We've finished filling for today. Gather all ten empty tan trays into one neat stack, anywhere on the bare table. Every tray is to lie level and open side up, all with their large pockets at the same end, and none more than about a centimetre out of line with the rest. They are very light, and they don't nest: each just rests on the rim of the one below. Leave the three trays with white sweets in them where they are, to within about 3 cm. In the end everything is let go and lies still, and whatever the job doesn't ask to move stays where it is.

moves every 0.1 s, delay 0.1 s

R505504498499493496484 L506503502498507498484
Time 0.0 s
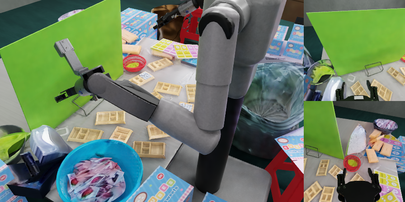C540 R505645580421558517521500598068e611636519 L426646442444560557571500570068e534633378

R511509495499486493484 L512507503495515495484
R515510498500484491490 L512509501493517495490
R516512497500483490500 L511509501492517496500
R515512497501483490500 L512508501492518497500
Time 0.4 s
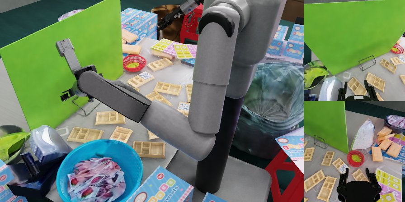C540 R510648578425566500501500600055e616631529 L431649443461567563585500553056e528628371

R515512497501483490500 L512508501492518497500
R514511497501483491500e519467539 L512509501492517497500
R514510498502484491500e519463539 L512508502492517497500
R518514499504484489500 L512508502492517498500
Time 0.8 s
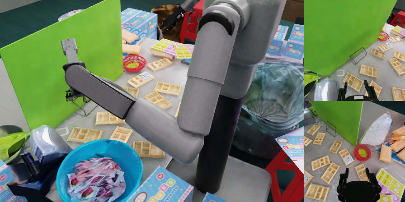C540 R515652576436575484476500597055e622621542 L437652444481576563596500530056e518619362

R517513496503483490500 L511508502492517499500e472468482
R515510497504483492500 L512508502491517499500e471465483
R514509498504484492500e503465527 L511509498490518500500
R514510498504484492500e502462528 L512508501491518500500
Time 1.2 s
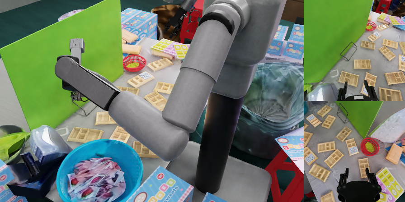C540 R521656573450582473453500588055e624610553 L443656445498583556600500504056e508609358

R517511501506483491500 L511508501492517500500
R515510497506483492500 L511507503492517501500e477477501
R513509497506484493500 L511507502492517502500e477477501
R507505499503491496500e497479512 L505503499494510502500
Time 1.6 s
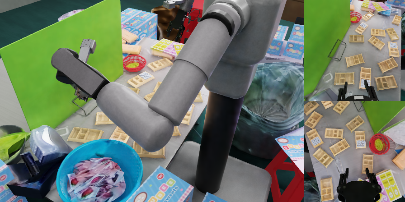C540 R527661572467590470432500573055e623600560 L448659446510589545598500478056e500602358

R506504500503492497500e498477512 L505503501496509501500
R511505502506489495500 L507504501495511501500
R509505499505490496500 L507504502496510501500e488487503
R503502499502494498500 L503502503498506501500e490484499
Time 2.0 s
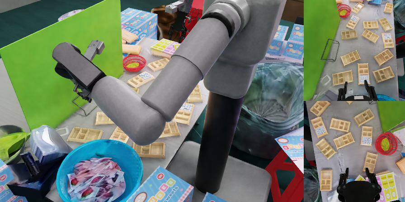C540 R530663571476593471423500563055e621593564 L451661447515591538593500464056e496599360

R504502498502495498500e499485507 L500502498497505502500
R504503499502494499500e499482508 L503502500497506502500
R507503501504493498500 L505503501497507501500
R505503500503494498500 L506503503498507501500e491489502
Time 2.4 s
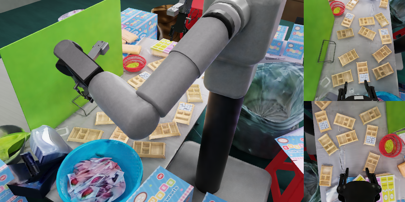C540 R532664571480594473418500558055e621590565 L452662446515593533591500457056e493595360

R505503498503493498500 L505503502498507501500e491486502
R503502499502496499500e498489504 L501501498497504502500
R500501498e499489504
R501499502
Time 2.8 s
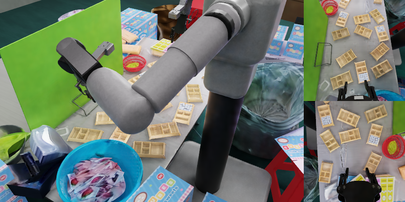C540 R533665570484595474415500553055e620588566 L454663447516594530588500452056e491593361

hold
hold
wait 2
R497500486501498499500
R495501471502495499500
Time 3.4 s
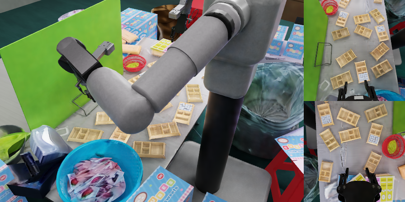C540 R533665567485596475414500551055e620588566 L454663447516594530588500452056e491593361

R496501476500495500500
R497502476501496499500
R496503470502495498500e494499503
R494502461501493499500e491500503
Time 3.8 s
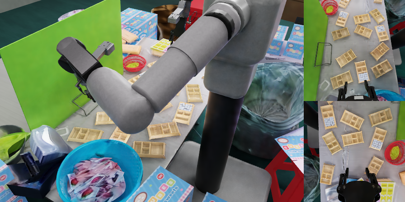C540 R532666557488596476411501546055e619589566 L454663447516594530588500452056e491593361

R495500477501495500500
R495501476502495500500
R495504470502495499500
R494504461501493499500
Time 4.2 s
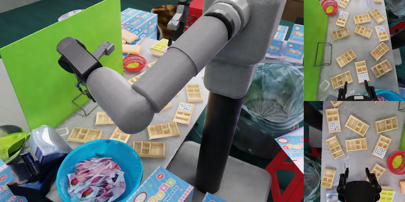C540 R530667544491597478408500539055e615590567 L454663447516594530588500452056e491593361

R495502475501495500500e489500503
R495502474501495500500e487498504
R495503473503495499500
R493504463502493500500
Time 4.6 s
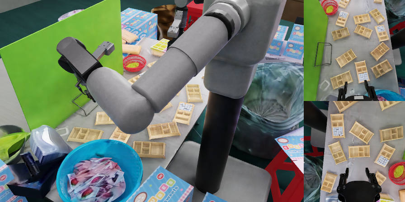C540 R528669535493598480406500534055e610593568 L454663447516594530588500452056e491593361

R495503474501495500500
R496503474501495500500e482501502
R495505470502495499500e476502502
R494505463502493499500
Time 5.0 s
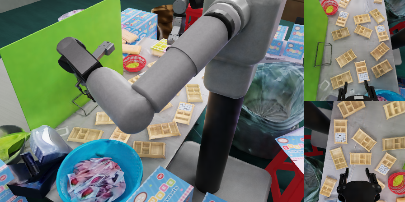C540 R527671523495598482404500527055e603596567 L454663447516594530588500452056e491593361

R495503476501495500500
R496504474501495500500
R495507470502495500500e471502498
R495507461501493500500e464501497
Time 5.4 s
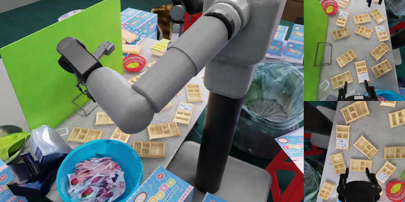C540 R525674510497599484402500520055e592599566 L454663447516594530588500452056e491593361

R495504478502495500500
R494505477502495500500
R494508471503495500500
R495509463502493499500e460502489
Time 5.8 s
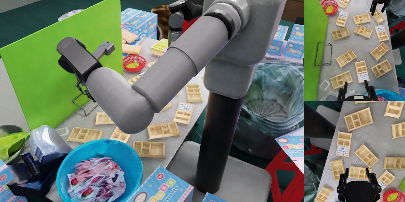C540 R523676501498599487401499514055e582600564 L454663447516594530588500452056e491593361

R497506476501495499500e470494494
R494507480503495501500
R493510473503495501500
R495512465502493500500
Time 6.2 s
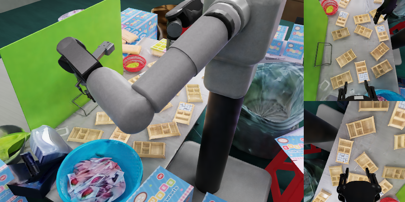C540 R521680489499599490400500507055e570601560 L454663447516594530588500452056e491593361

R496508477501496500500e474499487
R497510477502496500500e473498485
R493513475504494500500
R494515467503493500500
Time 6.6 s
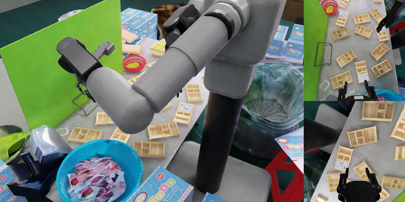C540 R519685477500600493400500499055e558604551 L454663447516594530588500452056e491593361

R496510478501496500500
R498513478501496500500
R496518474502495500500e479505474
R498519470502494500500e478506470
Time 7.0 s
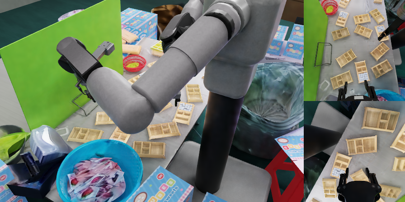C540 R517691467500600495400500492055e550606542 L454663447516594530588500452056e491593361

R497513481502495500500
R498513485502496500500
R498515487502497500500
R500514486501497500500
